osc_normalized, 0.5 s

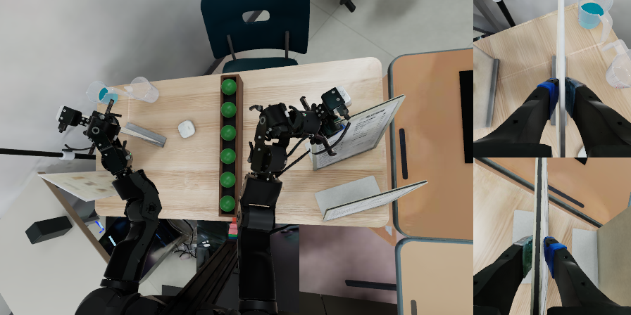R 407 -335 267, 7 -77 -63, -88 -35 33, 6. L 437 365 280, 25 70 -67, 93 -37 -4, 3. Camera 298 -203 850, 5 22 -97, 0 -97 -22

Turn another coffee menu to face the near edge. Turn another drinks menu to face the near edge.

[0.000, 0.006, -0.002, 0.000, 0.002, -0.001, 0.09, -0.003, -0.003, 0.000, -0.007, -0.005, -0.005, -0.19]
